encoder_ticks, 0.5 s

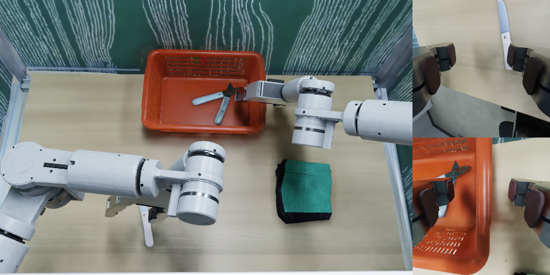R joints 18 84 -40 -84 -93 -40 -92, 689 -198 69, 43 13 -89, -8 -98 -19, 101. L joints 0 112 -6 -77 -94 121 -98, 339 152 107, -1 44 -90, -8 -90 -44, 102. Camera 64 -37 1216, 40 0 -92, -1 -100 0
2258,3002,1588,1092,995,1588,998,101,2043,3317,1984,1173,978,3422,937,102

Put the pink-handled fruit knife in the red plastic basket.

2258,3002,1588,1092,995,1588,998,101,2342,3185,1764,878,1258,3470,811,102
